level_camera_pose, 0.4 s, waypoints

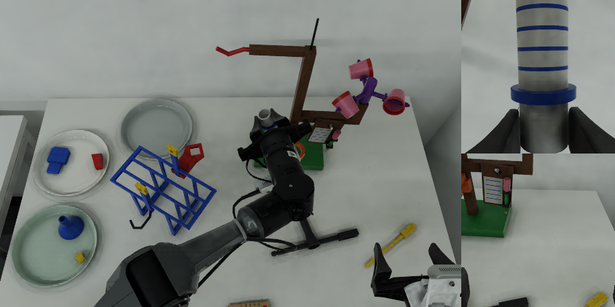R 300 699 204, 2 34 94, 100 -3 -1, 87. L 72 685 472, -15 34 93, -91 32 -26, 27. Camera 912, 0 87 50, 100 0 0
R575675301502534594600497499087 L518671368485534593409532474027

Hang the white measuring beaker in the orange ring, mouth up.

R575675301502534594600497499088 L527663364496519598400504495016
